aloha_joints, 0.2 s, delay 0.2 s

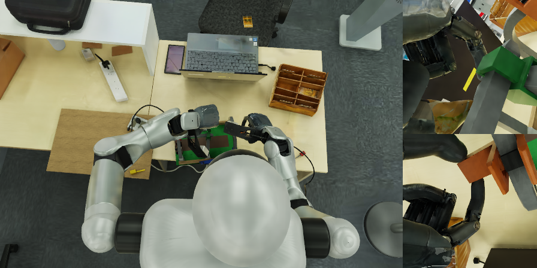R joints -25 3 15 -94 57 47 24, 408 -109 136, -4 35 -93, 99 10 0, 21, tips 28 113 124, 18 141 135, 2 107 74, -19 110 78, -39 109 74. L joints -66 13 -76 -76 -73 -23 -21, 432 39 152, 43 16 -89, -35 94 0, 26, tips 55 -112 114, 58 -146 129, 28 -105 67, 7 -114 72, -12 -119 68. Camera -21 46 1323, 33 1 -94, 3 -100 0
[-1.153, 0.221, -1.332, -1.322, -1.271, -0.397, -0.369, 0.28, 0.055, -0.112, 0.114, 0.058, -0.146, 0.129, 0.028, -0.105, 0.067, 0.007, -0.114, 0.072, -0.012, -0.119, 0.068, -0.434, 0.049, 0.260, -1.642, 0.998, 0.815, 0.412, 0.23, 0.028, 0.113, 0.124, 0.018, 0.141, 0.135, 0.002, 0.107, 0.074, -0.019, 0.110, 0.078, -0.039, 0.109, 0.074]

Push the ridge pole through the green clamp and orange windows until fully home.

[-1.148, 0.215, -1.336, -1.299, -1.276, -0.378, -0.372, 0.26, 0.055, -0.113, 0.114, 0.058, -0.145, 0.129, 0.028, -0.105, 0.067, 0.007, -0.114, 0.072, -0.012, -0.119, 0.068, -0.434, 0.049, 0.260, -1.642, 0.998, 0.815, 0.412, 0.00, 0.028, 0.112, 0.124, 0.018, 0.140, 0.134, 0.002, 0.107, 0.074, -0.019, 0.110, 0.078, -0.039, 0.109, 0.074]
